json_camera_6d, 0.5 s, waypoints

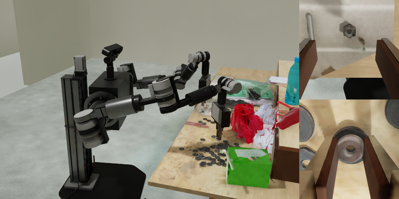R 358 189 1763, 0 94 34, 18 34 -92, 16. L 332 19 2099, 0 94 34, -34 33 -88, 39. Base. Head -18 22. Camera 802, 0 -94 -34
{"right": {"position": [0.358, 0.189, 1.763], "rotation": [0.984, -0.060, 0.168, 0.179, 0.338, -0.924], "gripper": 0.016}, "left": {"position": [0.332, 0.019, 2.099], "rotation": [0.942, 0.113, -0.317, -0.336, 0.326, -0.884], "gripper": 0.039}, "base": [0.000, 0.000, 0.000], "head": [-0.313, 0.383]}

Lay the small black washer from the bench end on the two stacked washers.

{"right": {"position": [0.358, 0.189, 1.763], "rotation": [0.984, -0.060, 0.171, 0.181, 0.337, -0.924], "gripper": 0.044}, "left": {"position": [0.331, 0.020, 2.099], "rotation": [0.941, 0.114, -0.318, -0.338, 0.325, -0.883], "gripper": 0.040}, "base": [0.000, 0.000, 0.000], "head": [-0.310, 0.383]}
